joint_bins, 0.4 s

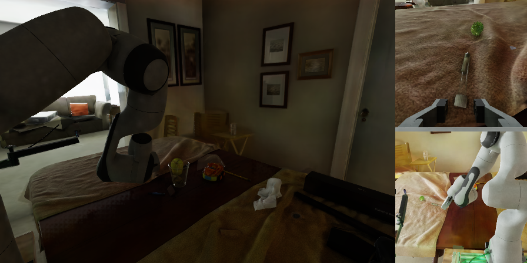R joints -1 55 25 -125 -45 195 23, 430 361 35, 9 55 -83, 98 -17 -1, 33. Camera 117 -427 480, 64 72 -27, 75 -66 0

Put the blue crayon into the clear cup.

106 110 152 120 120 84 121 95
